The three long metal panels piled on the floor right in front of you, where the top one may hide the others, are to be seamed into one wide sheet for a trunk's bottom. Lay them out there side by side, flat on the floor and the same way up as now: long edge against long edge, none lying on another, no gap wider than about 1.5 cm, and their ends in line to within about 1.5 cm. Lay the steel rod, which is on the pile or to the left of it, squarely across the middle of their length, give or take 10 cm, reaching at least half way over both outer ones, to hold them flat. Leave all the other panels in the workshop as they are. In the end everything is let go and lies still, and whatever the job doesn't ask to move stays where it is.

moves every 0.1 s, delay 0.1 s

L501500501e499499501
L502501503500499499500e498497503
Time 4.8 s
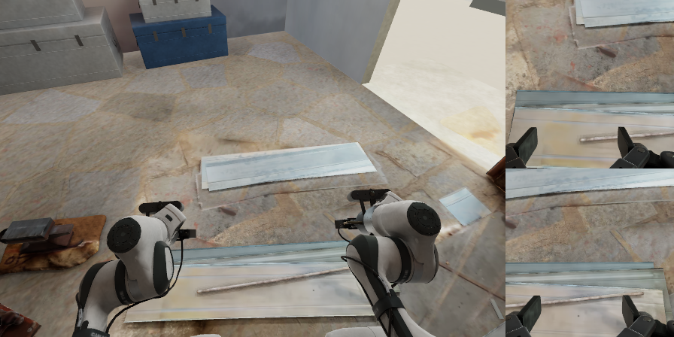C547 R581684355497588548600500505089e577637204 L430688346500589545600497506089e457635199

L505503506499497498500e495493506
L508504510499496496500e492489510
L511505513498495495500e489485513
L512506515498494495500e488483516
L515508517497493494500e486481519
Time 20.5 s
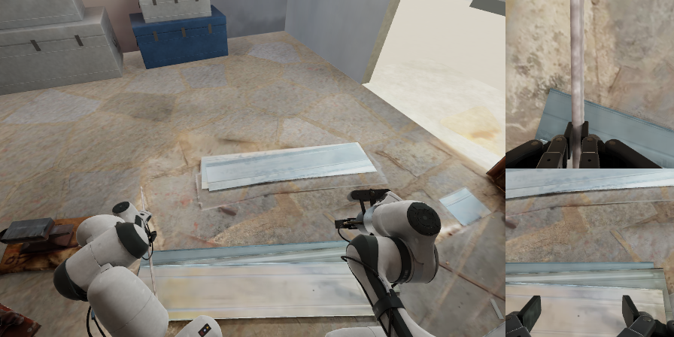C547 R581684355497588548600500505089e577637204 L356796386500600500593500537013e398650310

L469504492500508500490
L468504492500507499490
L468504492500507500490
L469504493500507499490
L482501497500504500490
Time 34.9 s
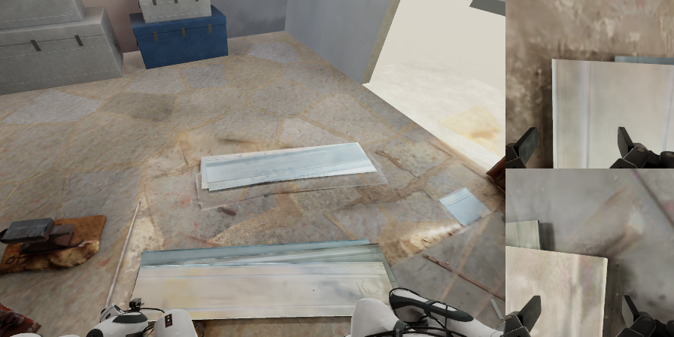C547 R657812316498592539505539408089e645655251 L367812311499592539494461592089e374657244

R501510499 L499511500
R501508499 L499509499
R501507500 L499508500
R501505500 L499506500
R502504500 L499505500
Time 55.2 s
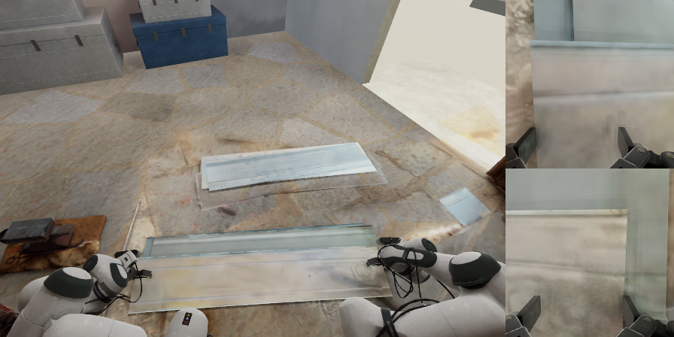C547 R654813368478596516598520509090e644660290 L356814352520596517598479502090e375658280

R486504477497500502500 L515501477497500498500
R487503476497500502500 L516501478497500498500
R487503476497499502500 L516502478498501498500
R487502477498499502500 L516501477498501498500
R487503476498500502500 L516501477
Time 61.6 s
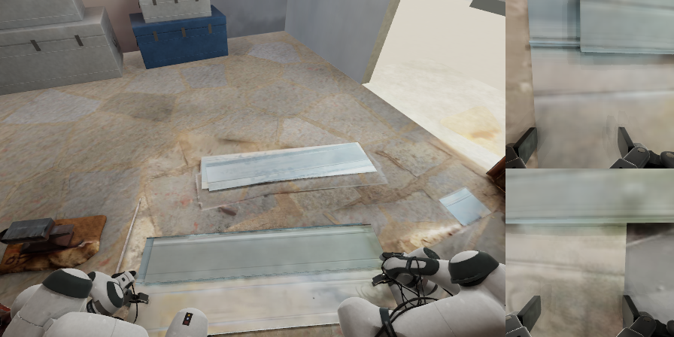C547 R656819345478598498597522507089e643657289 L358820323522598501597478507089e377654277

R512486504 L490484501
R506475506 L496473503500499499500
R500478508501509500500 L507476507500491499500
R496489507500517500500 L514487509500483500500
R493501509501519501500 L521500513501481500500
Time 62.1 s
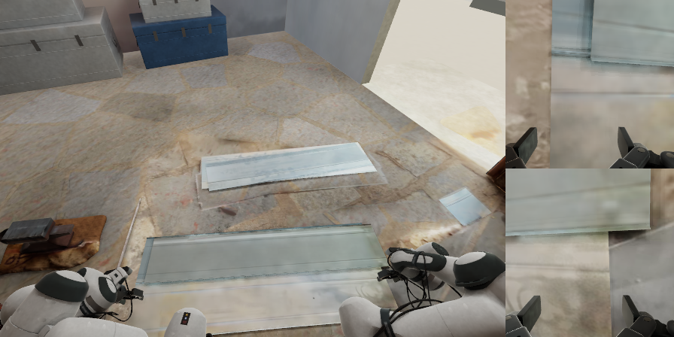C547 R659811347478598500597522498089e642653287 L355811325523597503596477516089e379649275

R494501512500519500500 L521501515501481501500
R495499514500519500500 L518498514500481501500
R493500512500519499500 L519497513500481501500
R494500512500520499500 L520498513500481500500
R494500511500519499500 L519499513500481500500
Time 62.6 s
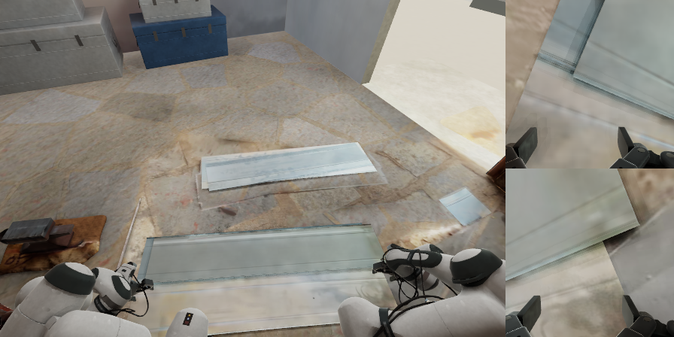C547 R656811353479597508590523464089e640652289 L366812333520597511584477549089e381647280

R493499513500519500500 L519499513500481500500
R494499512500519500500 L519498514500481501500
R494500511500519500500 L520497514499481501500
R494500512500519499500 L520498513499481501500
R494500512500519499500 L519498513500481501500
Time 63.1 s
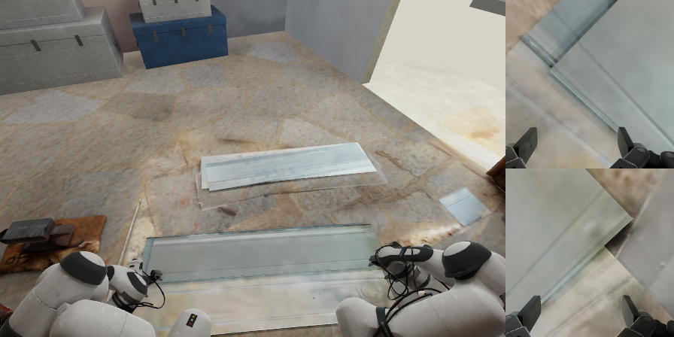C547 R652811359483597515572523434089e638651294 L375811341515597517562477575089e385647287

R494499512500519499500 L518498513500481501500
R495499512500520500500 L519498513500481500500
R495500511500520500500 L520498515500481500500
R494500511499519499500 L520499514500481501500
R494500512499518499500 L519500513500482501500
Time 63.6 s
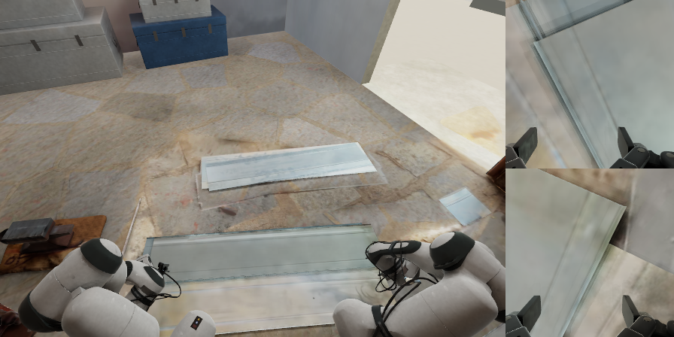C547 R649811365489597520544523413089e634650301 L385811348508598521532478592089e390646296

R497499508500511499500 L512500509500489500500
R498500506500509499500 L509499507500491500500
R500500503500512500500 L507499505501488500500
R496500507500511500500 L512499508501489501500
R497500507500507499500 L511500506500493501500
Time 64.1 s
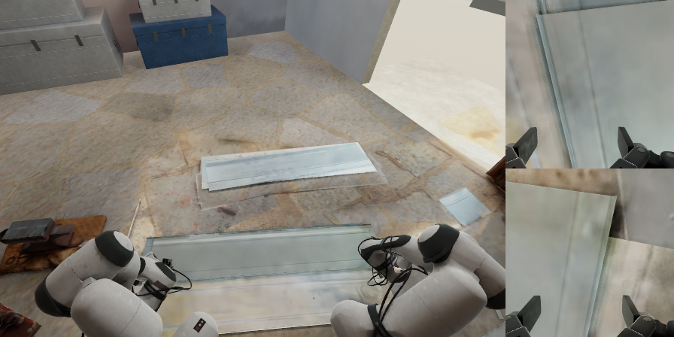C547 R647810369494597522523523405089e630650307 L391811352503597522510478597089e394647303

R500500503499506499500 L506499504500494500500
R500500503499506500500 L503498503500494500500
R498499504500506500500 L505498503500494500500
R499500504500506500500 L507499505500494500500
R500500503500506499500 L507499505500494501500
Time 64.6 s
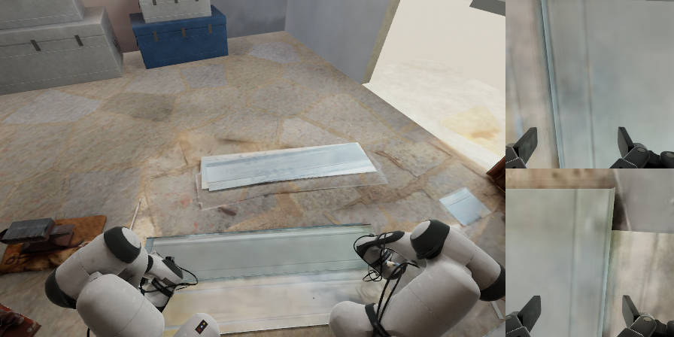C547 R645810371497597522512522403089e627649311 L394811355501598522499478598089e396648306

R499500504500505499500 L505499504500495501500
R499500503 L503500502
hold
R503500499
hold
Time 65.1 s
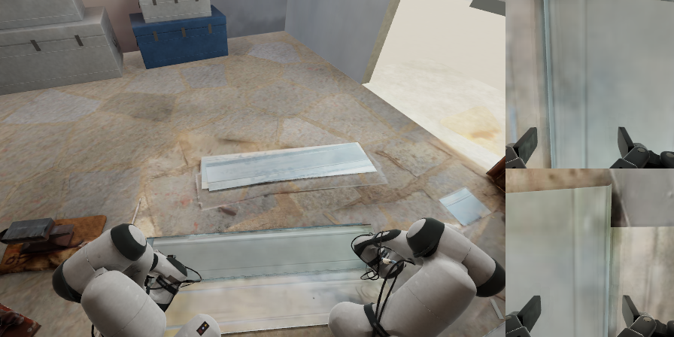C547 R645810372498597522507522403089e625650312 L396810356499598522494478597089e399648309

hold
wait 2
R501509504 L501508501
R501517507 L502517503
R501521507 L501519504
R501516505 L499515504
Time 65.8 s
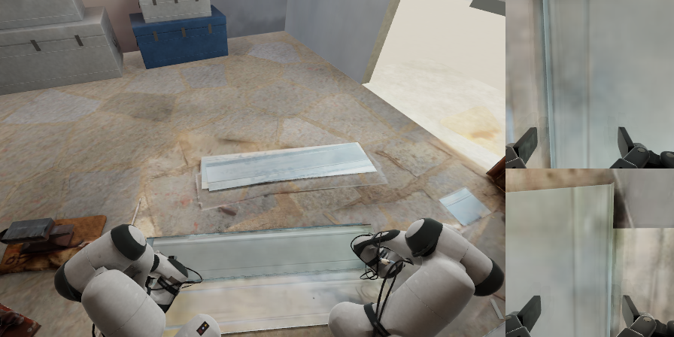C547 R645814373498597522506522403089e626652314 L396815356499598522494478597089e398651310

R501507505 L498506506
R500504509 L498503509
R499503512 L499502511
R499503512 L499501512
R496502515 L495501515
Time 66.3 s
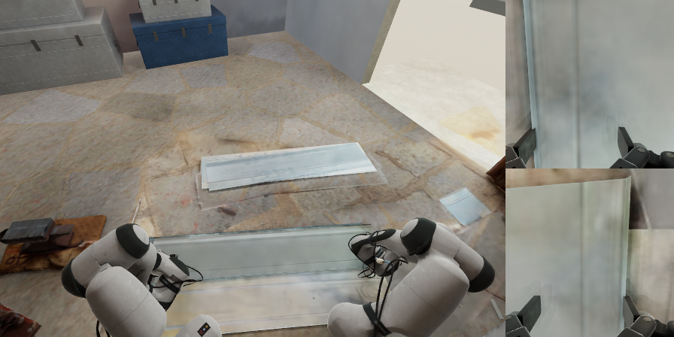C547 R645817377499597523507523403089e626656317 L396817360499597522494478597089e398655314

R492501520 L490500520
R487502527 L487500526
R486502529 L486500525
R487502527 L487500525
R489501525 L487500525
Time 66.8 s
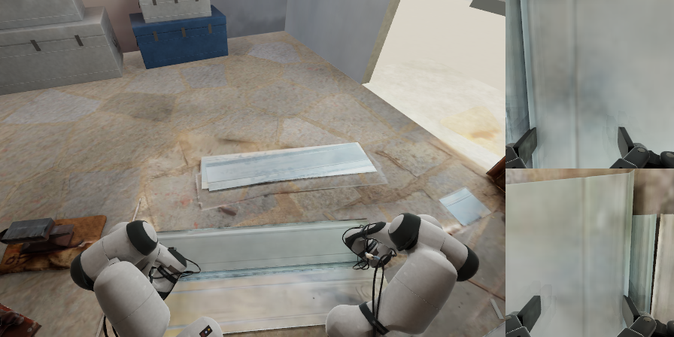C547 R640817388499597522507523403089e620658323 L391818370499598522494478597089e402656317

R488501525 L487500526
R488502526 L487500526
R487502526 L487500526
R488502527 L487500525
R488502526 L487501525
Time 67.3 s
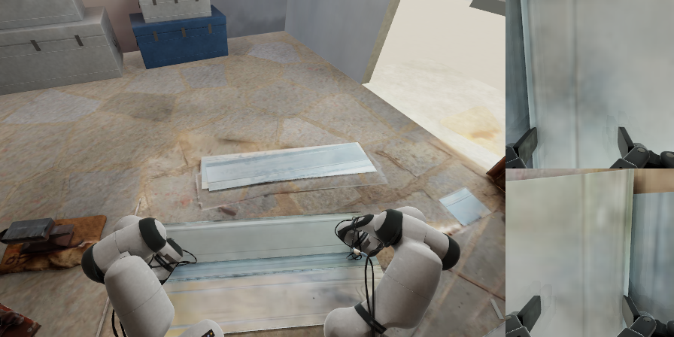C547 R634817400499597522507523403089e613660330 L385818383499598522494478597089e406658322

R488502526 L487501525
R488501526 L487500526
R488501526 L487500527
R488501526 L487500527
R488502526 L487500527
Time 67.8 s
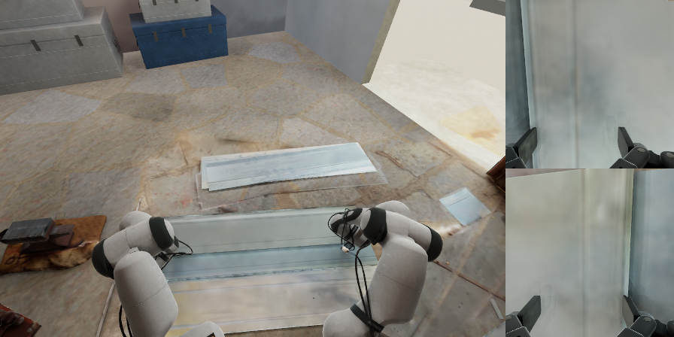C547 R628817413499597522507522403089e606664335 L379818395499598522494478597089e410662325

R492502516 L492500517
R493502514 L493500514
R494501513 L494500513
R492501517 L492499518
R494502512 L495499513
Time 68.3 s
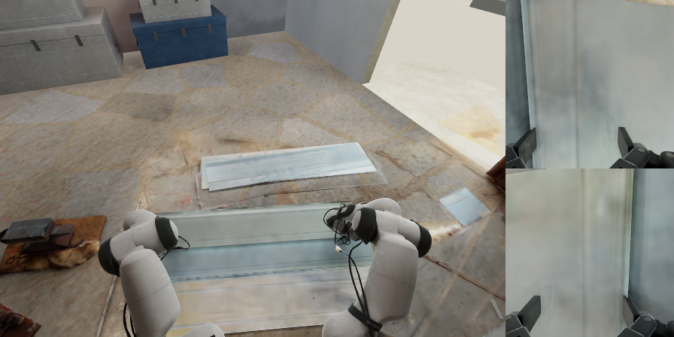C547 R624817421498597522507522403089e601666338 L374818403499598522494478597089e411666328

R496502508 L496499509
R498502508 L496499508
R496501510 L495499510
R496501509 L496500509
R496501508 L497500508
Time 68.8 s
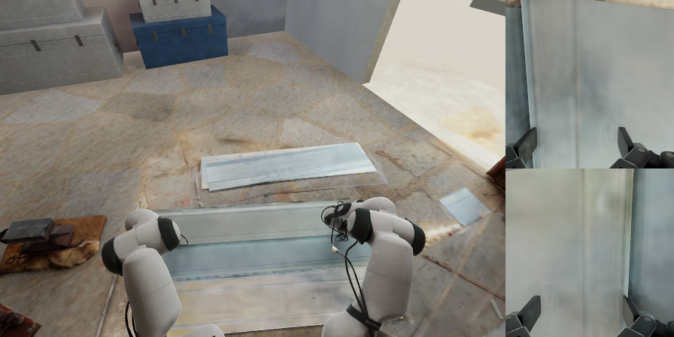C547 R622817425499597522507522403089e599668340 L372818407499598522494478597089e412668329

R496501508 L497499509
R496501508 L497499509
R497501505 L498499506
R499501502 L499499503
R500502501
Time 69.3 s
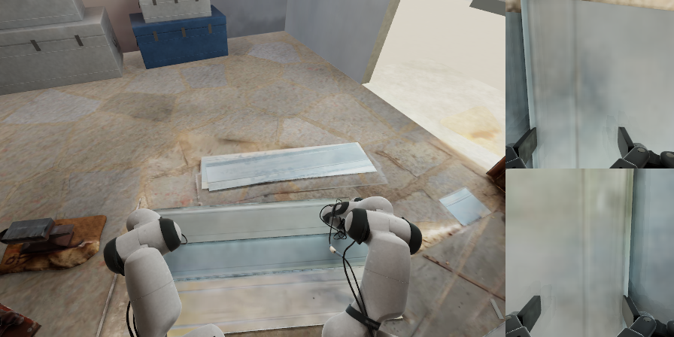C547 R621817428499597522507522403089e597670340 L371818410499598522494478597089e412670330

R500502501
hold
hold
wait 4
R504499507 L505500506
R508499513 L509499512
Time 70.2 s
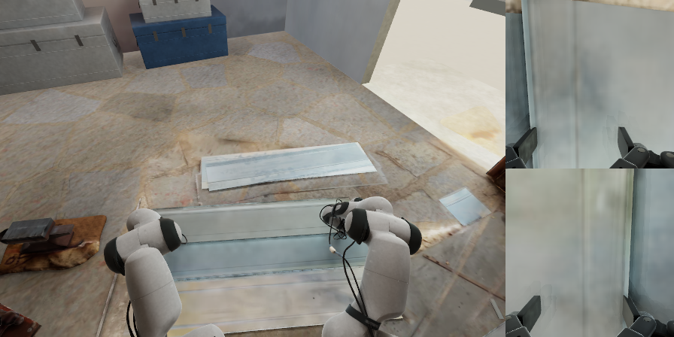C547 R621818428499597522507522403089e597670341 L371818411499598522494478597089e412670330

R512499517 L512499516500499500500
R512499515 L512500515
R511499514 L510501514
R511499515 L510500515
R507500514 L506500514
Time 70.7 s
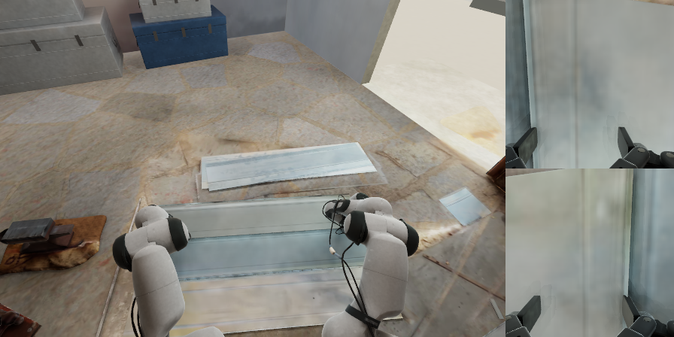C547 R626817436499597522507522403089e598675341 L377817418498598522493478597089e417672332

R503500513 L502501512
R500501511 L498501510
R499500511 L498501509
R500500509 L499501508
R500500507 L499501507
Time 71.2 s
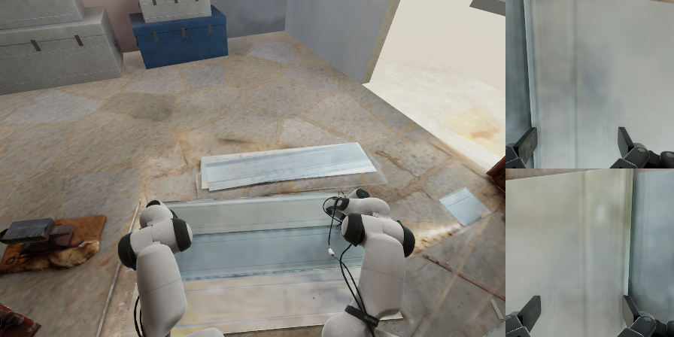C547 R627817442499597522507523403089e598680342 L378817424498598522493478597089e418675334

R500500506 L499501506
R500500506 L498501506
R500500505 L499501504
R500501502 L499502501
hold
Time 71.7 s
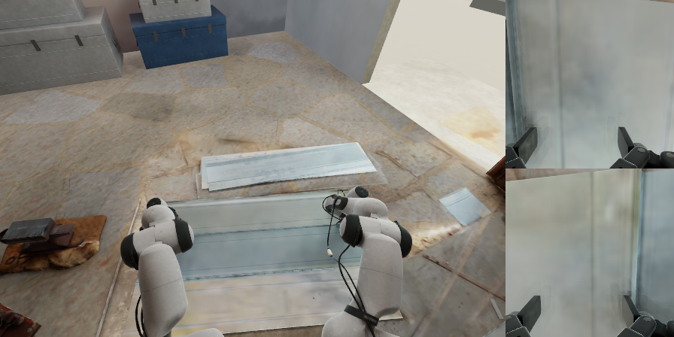C547 R626817445499597523507523403089e597682343 L378817427498598522493478597089e419678334

hold
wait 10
R501488498 L499488499
R502475496 L498477499
R504468491499500500500 L489478490499508500460
R504470486498499501500 L481488481498516501460
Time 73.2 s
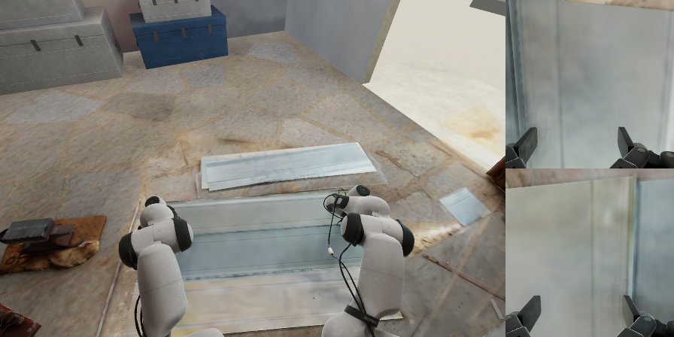C547 R628812444499598522507522403089e597677342 L376812427499598522495478597088e418675333

R507478481497500501500 L474500476498518501460
R507478481498500500500 L476499478498517502464
R506476481498500500500 L479496480498517502474
R505476481498500500500 L479496479498518501483
R507477481498500500500 L476498477498518501493
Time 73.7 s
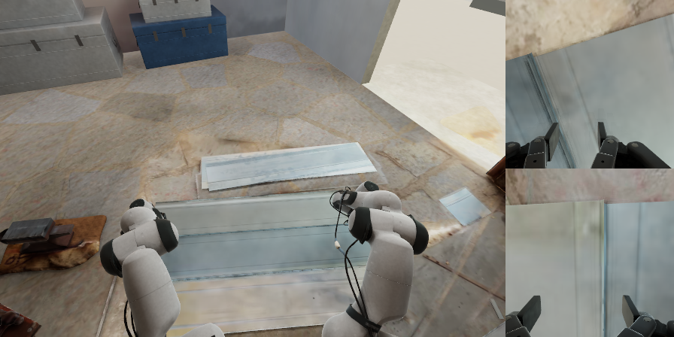C547 R631800434499598517506517402089e598663338 L364810416501598518527483595044e409670328

R507476481498499500500 L475498478498518501500
R506476481497499500500 L478498480498518502500
R506476481 L478498480498517501500
R507477481498500500500 L476498479498517501500
R507477480498500500500 L475497479498518501500
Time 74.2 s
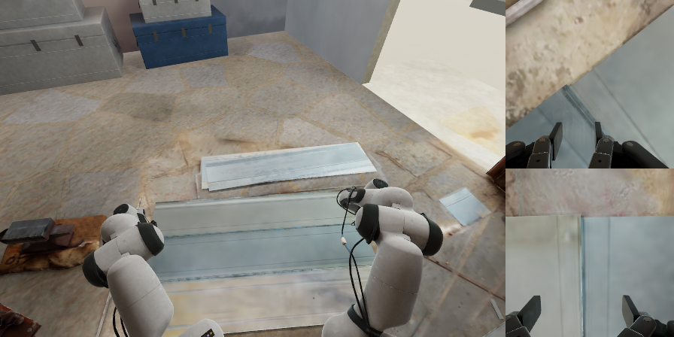C547 R636789424500599513506513401089e598651332 L351810404504599513557487581040e400669322

R507477481497500500500 L476497480498518502500
R506476482 L477498480498518502500
R506477481498500501500 L477498480498517502500
R506477480498500501500 L476498480498517501500
R507477481497500500500 L476498480498518501500
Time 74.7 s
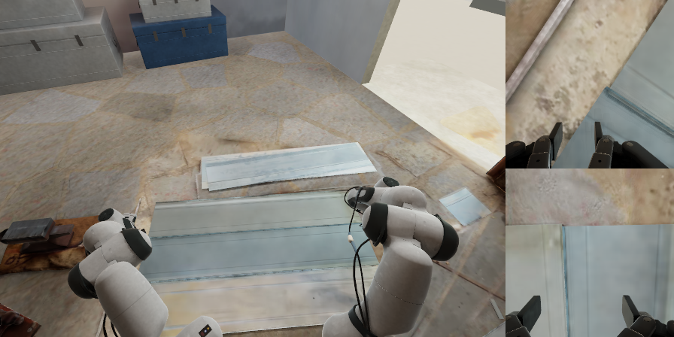C547 R640779414499600508505508400089e598641325 L338809392504600508581493558040e393669316

R506477482 L475499480498518501500
R506477482498500500500 L475500480498517502500
R506477482498499500500 L476500481498517502500
R503485489 L487499490499510501500
R502488491499500500500 L489499491499508500500
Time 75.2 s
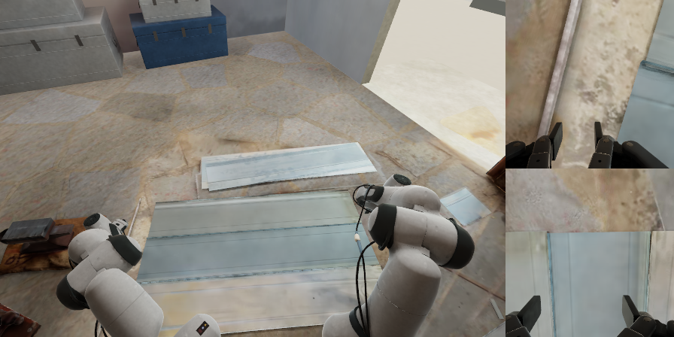C547 R645768405500600503505503400089e597633318 L325809382502600503595497531040e387670310

R502489491 L488499490499511501500
R504485489499500500500 L485499488499510501500
R501487492 L490500492499506501500
R500492495499499500500 L494500496499505500500
R501494497 L495500497499506500500
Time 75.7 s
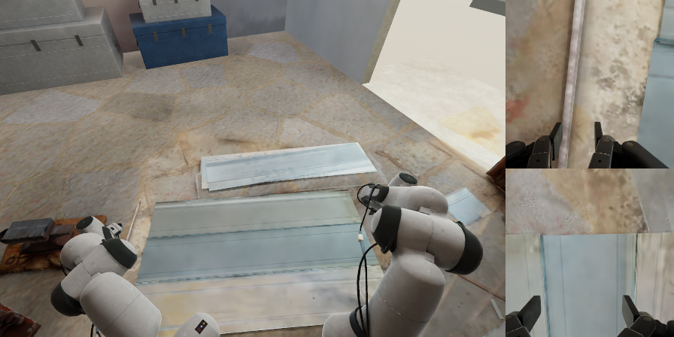C547 R646763400500600501505501400089e596629315 L319808377501600501599499517040e385671308

R501492496 L492500494499505500500
R501492496 L493500494500504501500
R500493496499500501500 L495500497500504501500
R501493496 L496500497500504501500
R501492497 L495500496500504500500
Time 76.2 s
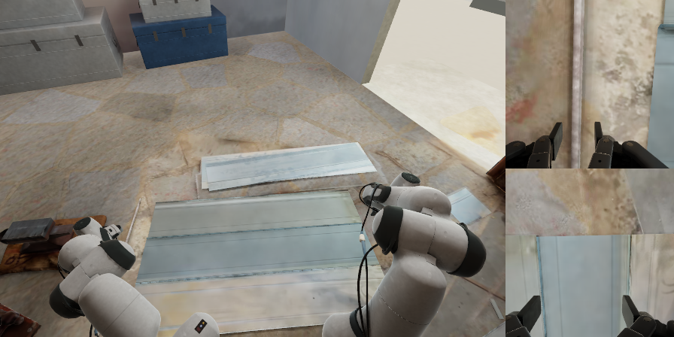C547 R647761398500600500505500400089e596628313 L316808374500600500600500508040e384672307

R500494499 L496500497
R498497500
R498498501
R498498501
R498498501
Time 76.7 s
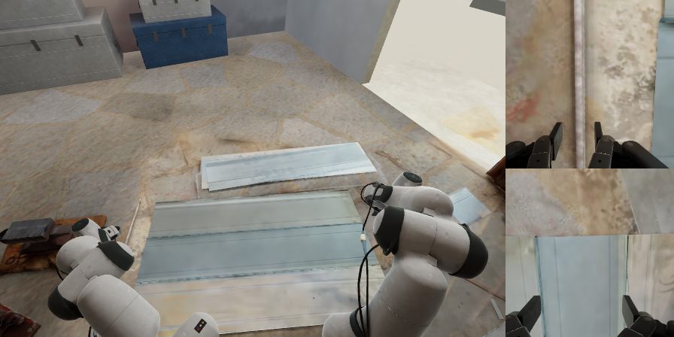C547 R648760397500600499505499400089e596628312 L315808374500600500600500505040e383672306

R498498501
R498498502
R499498501
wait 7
L500512496
L500523492
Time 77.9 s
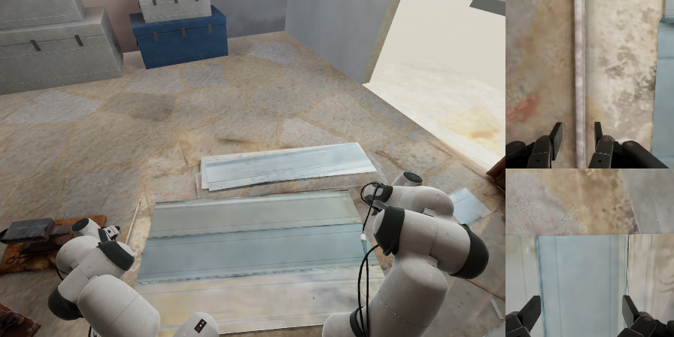C547 R647759397499600500505500400089e596627312 L315808373500600500600500505040e383672306

L500526493
L499519497
L499508500
L499506501
L500506501
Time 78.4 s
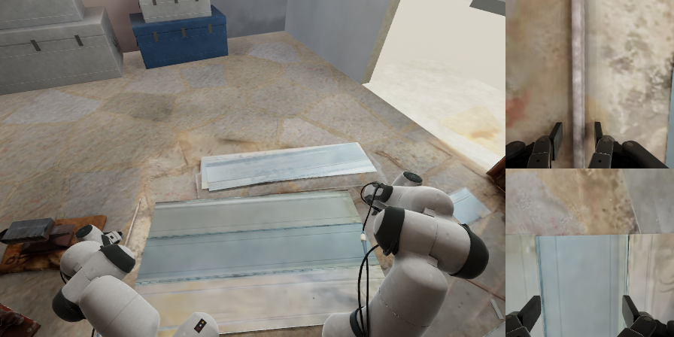C547 R647759397499600500505500400089e596627312 L315818371500600500600500506040e382678306

L500504501
L500503500500500500484
L500503500500500500484
L500502500500500500487
hold
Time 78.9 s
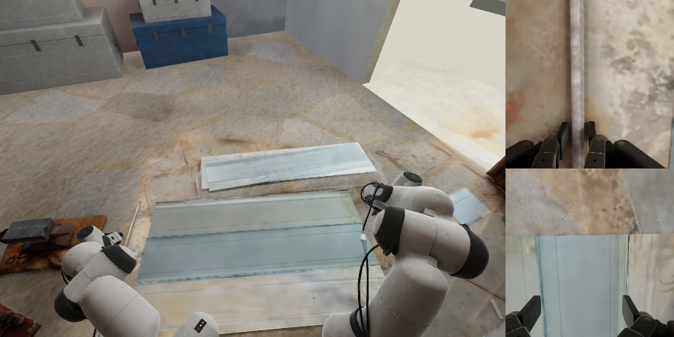C547 R647759397499600500505500400089e596627312 L315820371500600500600500506026e382680306

L501501500500500500476
L501501500500500500476
L501501500500500500479
L501501500500500500487
L501501500500500500487
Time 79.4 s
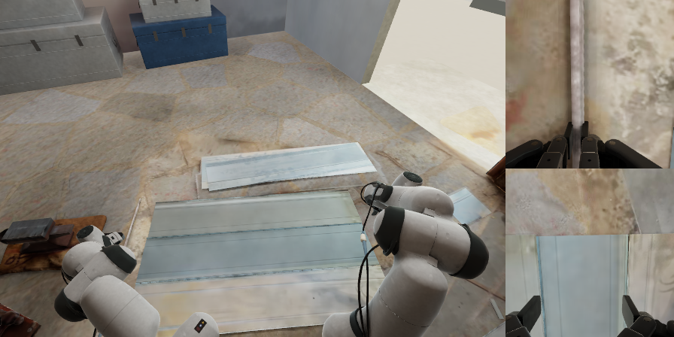C547 R647759397499600500505500400089e596627312 L315820371500600500600500506013e382679306

L501501500500500500487
L501496500
L501492500
L501481500
L500470500
L499460501
L500460500
L501464501
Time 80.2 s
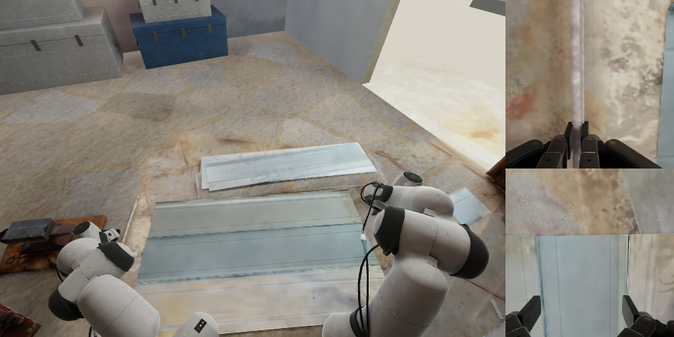C547 R647759397499600500505500400089e596627312 L315810371500600499600500506013e383672306

L501466501
L501477501
L501488500
L501497500
L500497501
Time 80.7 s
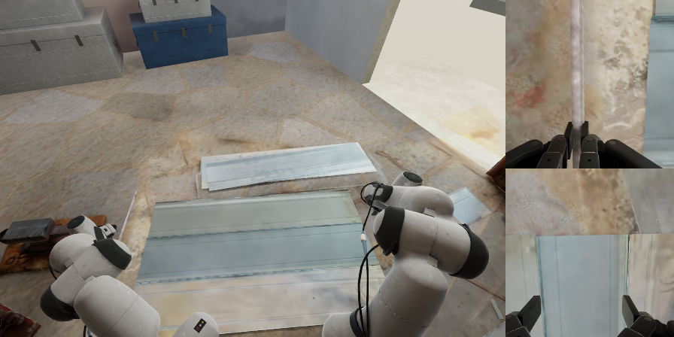C547 R647759397499600500505500400089e596627312 L315800371500600499600500506013e385664304

L499494502
L499494502
L499494501
L499496500
L500497500
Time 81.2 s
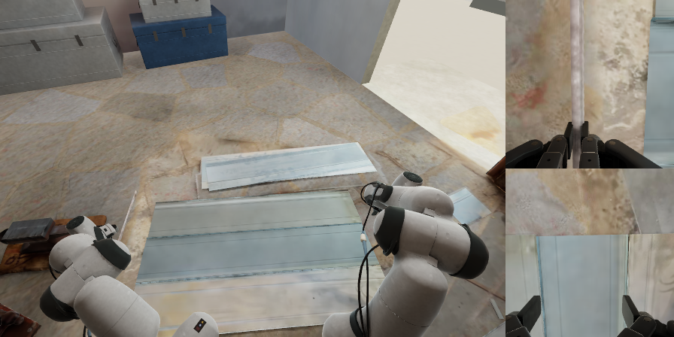C547 R647759397499600500505500400089e596627312 L315800371500600499600500506013e384664304

L500497501
L500497501
L500497501
L500497500
L500498500
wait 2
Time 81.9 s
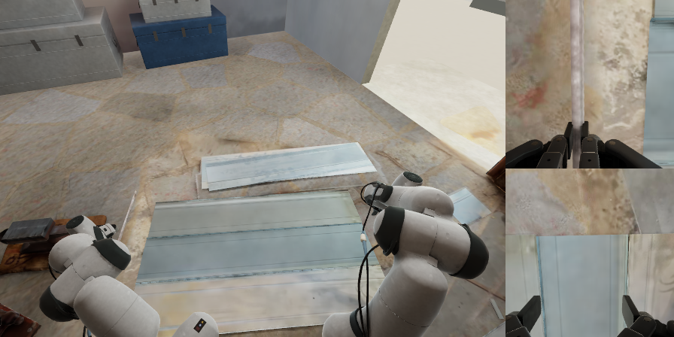C547 R647759397499600500505500400089e596627312 L315799371500600500600500506013e385664304

hold
L504499503e502499502
L515499513e505498506
L531499527e512495513
L549499540500499501490e518493519
L563499546e524491523
L577499548e529489524
L588499548499499501490e534488526
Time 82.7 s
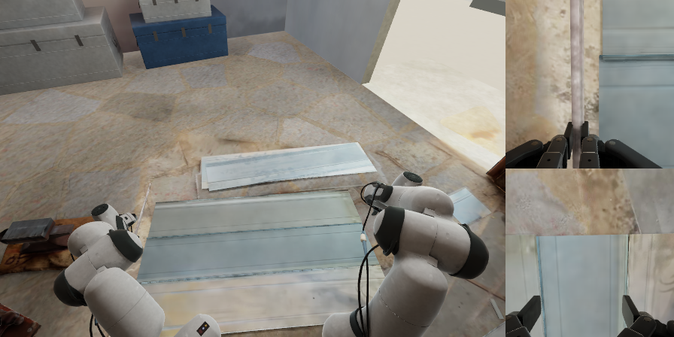C547 R647759397499600500505500400089e596627312 L338799389500600500600500506013e393661312

L601499547e539487526
L611499542e543486524
L618498533e546485521
L621498522501498501490e549484517
L622497511e550484513
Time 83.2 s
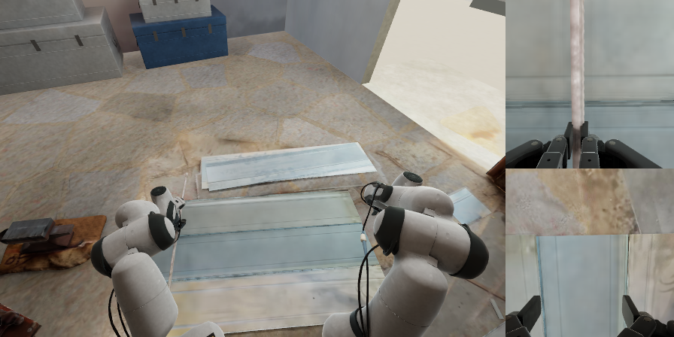C547 R647759397499600500505500400089e596627312 L396799411500600499600500507013e415655324

L622498500e550485509
L618498490e549486505
L610497482e547487502
L601497474e544487498
L589497469e540487495
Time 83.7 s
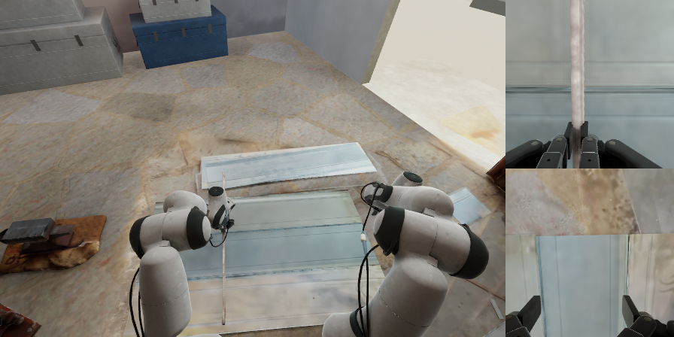C547 R647759397499600500505500400089e596627312 L459798407500600499600500508013e440648328

L576498467e535489493
L562498469e529491493
L548497473e522492493
L533497479e515494494
L518498488e508496496
